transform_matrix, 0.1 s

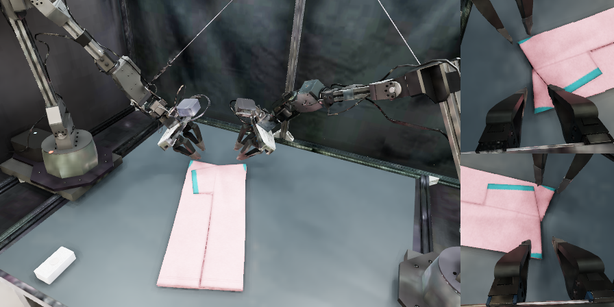R 227 71 60, -28 61 -74, 82 55 14, 31. L 186 175 56, 20 -69 -69, -98 -15 -14, 31. Camera -472 -222 588, 74 34 -57, 43 -90 2
right matrix: -0.498 0.821 -0.279 0.227 0.569 0.552 0.610 0.071 0.655 0.144 -0.742 0.060; gripper: 0.031
left matrix: 0.005 -0.979 0.203 0.186 -0.705 -0.147 -0.693 0.175 0.709 -0.140 -0.692 0.056; gripper: 0.031

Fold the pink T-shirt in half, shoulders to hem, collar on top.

right matrix: -0.511 0.812 -0.280 0.220 0.564 0.563 0.604 0.073 0.648 0.151 -0.746 0.057; gripper: 0.030
left matrix: 0.020 -0.979 0.205 0.187 -0.702 -0.160 -0.694 0.181 0.712 -0.130 -0.690 0.054; gripper: 0.030
